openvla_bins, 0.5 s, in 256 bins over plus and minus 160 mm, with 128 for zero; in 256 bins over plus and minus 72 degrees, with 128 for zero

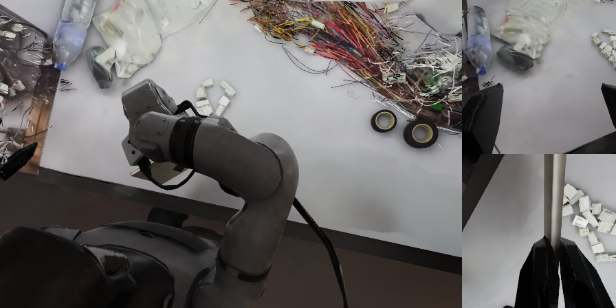R -78 -21 577, 20 25 95, -45 -84 31, 6. L -378 -33 535, 50 -68 54, 85 50 -16, 80. Camera 713, -16 -5 -99

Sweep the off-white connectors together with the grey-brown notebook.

154 129 136 119 135 185 0 128 128 128 128 128 128 255
